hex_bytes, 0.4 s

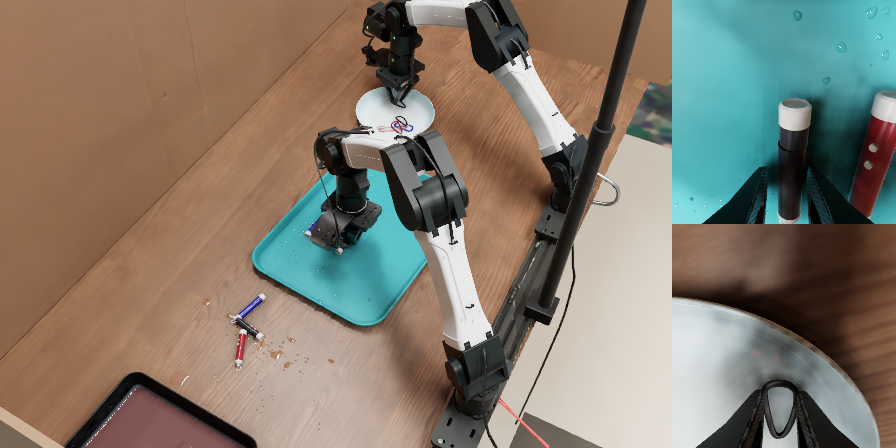R 147 1101 1352, 0 100 0, 73 0 68, 19. L 30 1103 924, 1 100 -1, -83 1 55, 22. Camera 1120, 0 76 66, 100 0 0

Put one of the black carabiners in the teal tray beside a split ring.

7EA80580A8017E5801DC7800800800800800800C5B
